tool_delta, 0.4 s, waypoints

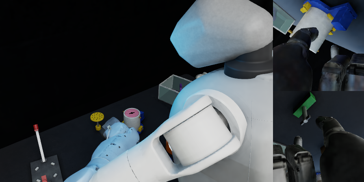R 483 711 983, 0 100 1, 75 0 -66, 41, tips -56 -68 199, -53 -117 200, -27 -76 98, -7 -80 92, 11 -87 83. L -60 724 813, 29 76 57, -89 0 46, 36, tips -50 74 198, -48 118 198, -22 76 100, -3 78 94, 16 85 83. Camera 797, 0 55 84, 100 0 0

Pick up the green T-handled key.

R498500529500500500499i500500500l500500500 L500500500500500500502t500500500i500500500l500500500
